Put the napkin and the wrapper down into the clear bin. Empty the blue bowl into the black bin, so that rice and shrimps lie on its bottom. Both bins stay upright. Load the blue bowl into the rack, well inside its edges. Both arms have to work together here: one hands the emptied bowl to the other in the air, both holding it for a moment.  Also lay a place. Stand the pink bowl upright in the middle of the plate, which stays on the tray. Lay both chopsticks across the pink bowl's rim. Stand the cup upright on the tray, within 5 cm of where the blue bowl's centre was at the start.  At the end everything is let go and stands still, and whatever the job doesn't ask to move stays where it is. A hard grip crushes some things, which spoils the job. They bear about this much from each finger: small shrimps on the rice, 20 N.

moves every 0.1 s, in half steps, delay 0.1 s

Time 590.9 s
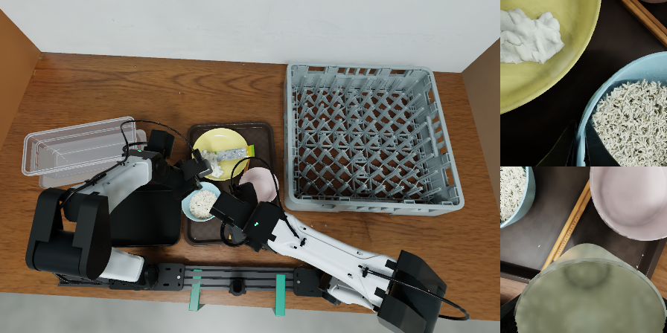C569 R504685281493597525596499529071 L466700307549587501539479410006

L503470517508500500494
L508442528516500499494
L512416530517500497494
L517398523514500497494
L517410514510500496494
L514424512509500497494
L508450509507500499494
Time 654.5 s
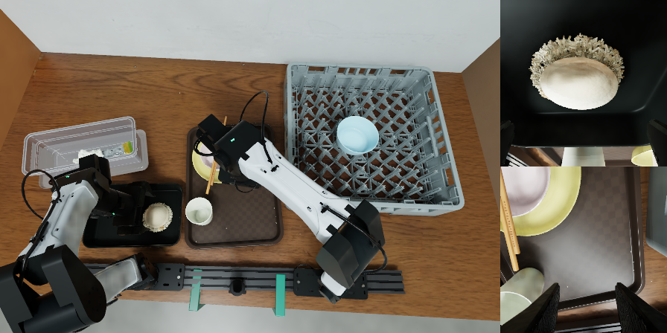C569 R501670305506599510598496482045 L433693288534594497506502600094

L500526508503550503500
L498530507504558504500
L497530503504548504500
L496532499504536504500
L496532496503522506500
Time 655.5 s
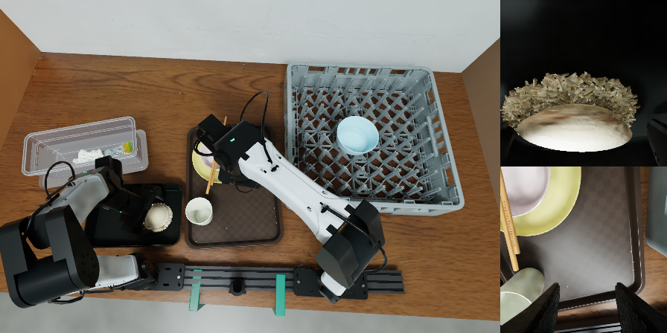C569 R501670305506599510598496482045 L435704288535593489531500595094

L497510494499510504500
L497510494499510504500
L497508494499510504489
L497508494499510504489
L499508499500508506489
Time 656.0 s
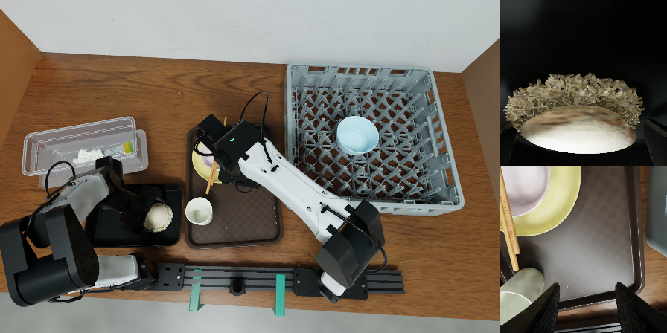C569 R501670305506599510598496482045 L434705288534593487532501595087

L497506503501508504494
L499506504501506504500
L499504504503506503500
L499504504501506501500
L499504504501506501500
L497504503503506503500
L497504503503506503500
L497504503503506503500
L497504503501506501500
L497504503501506501500
L497504503503506503500
L497506503501506504500
L497506503501506504500
L497504503503506503500
L497504503501506501500
L497504503501506501500
L497504503503506503512
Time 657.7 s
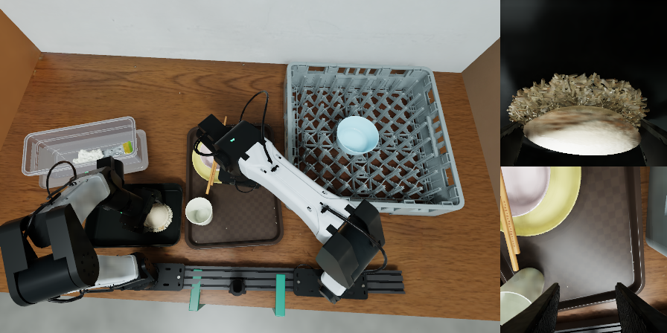C569 R501670305506599510598496482045 L435705287533593487533502594080

L497504503503506503512
L497506500500506503507
L494510494499506504500
L494512494499506504500
L494514494497506506500
L494512494497506506500
L494512494497506506500
L494512494497506506500
L494512494497506506500
L494512494497506506490
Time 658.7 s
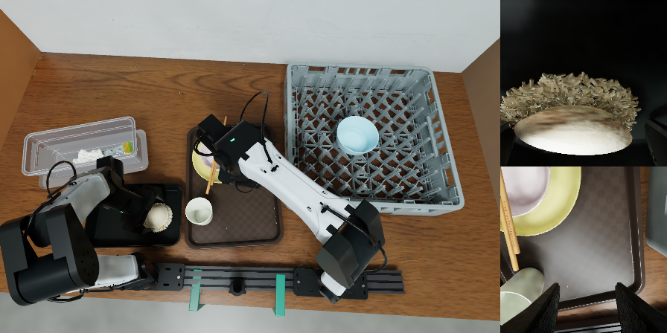C569 R501670305506599510598496482045 L435705288535593488532500595091

L494512494499506504490
L496512496499506504491
L497510500501506504495
L497510503501506504500
L497510503503506503500
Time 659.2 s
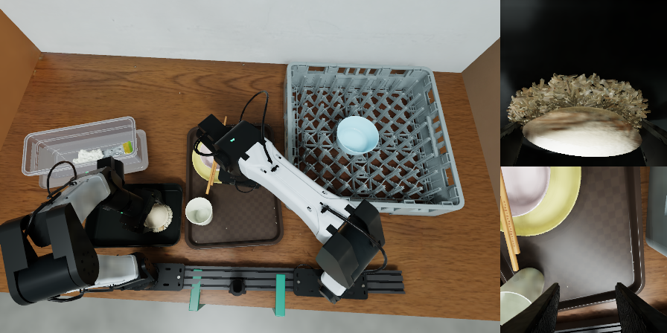C569 R501670305506599510598496482045 L435705287534593486533502594080

L497510503501506501500
L497510503501506501500
L497510503503506503500
L497510503503506503500
L497510503503506503500
L497510503501506501500
L497510503503506503500
L497510503503506503500
L497510503503506503500
L497510503503506503500
L497510503503506503500
L497510503503506503500
L497510503503506503500
L497510503503506503500
L497510503503506503500
L493488518508506506500
L488466531515506507500
L490450532515506507500
L490438532514506506500
L490436527513506507500
L488436522513506507500
L464440524518506524500
